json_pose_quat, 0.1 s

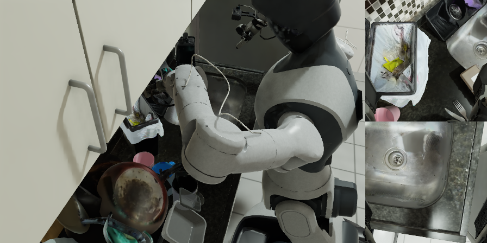R 318 -475 239, 65 14 -74, 21 -98 0, 121. L 466 45 323, 63 -55 -55, -65 -76 0, 109. Camera 39 899 1034, 27 -68 -68, -93 -36 -1
{"right": {"position": [0.318, -0.475, 0.239], "rotation": [0.036, -0.929, -0.097, -0.356], "gripper": 0.121}, "left": {"position": [0.466, 0.045, 0.323], "rotation": [0.166, 0.825, -0.307, 0.444], "gripper": 0.109}}

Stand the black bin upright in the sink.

{"right": {"rotation": [0.036, -0.929, -0.096, -0.356]}, "left": {"position": [0.471, 0.048, 0.303], "rotation": [0.157, 0.837, -0.312, 0.421], "gripper": 0.067}}
